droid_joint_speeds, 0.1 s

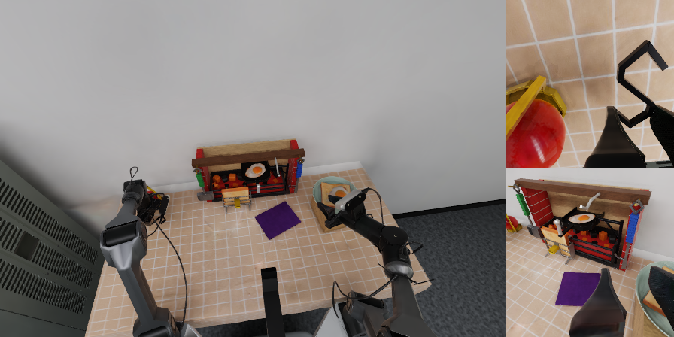R joints -25 54 -31 79 52 -95, 281 -244 265, 82 46 -33, 48 -87 -1, 42. L joints 14 124 -93 7 62 106, 415 420 51, 1 14 -99, -99 11 1, 36. Camera -121 14 939, 65 -4 -76, -10 -99 -3

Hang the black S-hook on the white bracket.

[0.00, 0.00, 0.00, 0.00, 0.00, 0.00, 0.57, -0.04, -0.09, 0.06, -0.04, -0.05, -0.11, 0.68]
